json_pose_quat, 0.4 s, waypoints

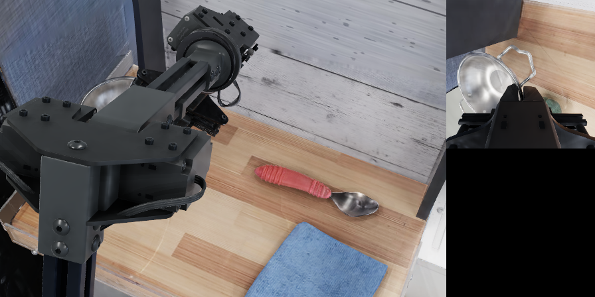R 373 142 64, -11 45 -88, 16 -87 -47, 6. Camera 0 -115 626, 53 26 -81, 44 -90 0
{"arm": {"position": [0.373, 0.142, 0.064], "rotation": [0.239, -0.966, -0.093, 0.032], "gripper": 0.006}}

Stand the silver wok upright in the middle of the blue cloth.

{"arm": {"position": [0.372, 0.129, 0.086], "rotation": [0.235, -0.960, -0.144, 0.045], "gripper": 0.000}}
